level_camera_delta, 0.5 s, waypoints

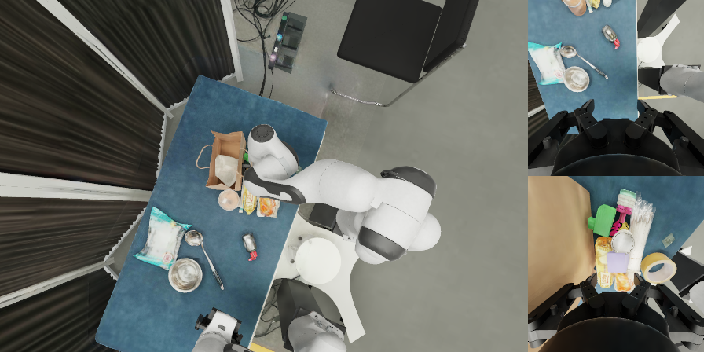R -15 1292 104, -3 95 -31, 100 2 -2, 75. L -136 1113 -383, 1 100 -1, 90 -1 -43, 85. Camera 1422, 0 100 8, 100 0 0

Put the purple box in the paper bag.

R502571499502499504499
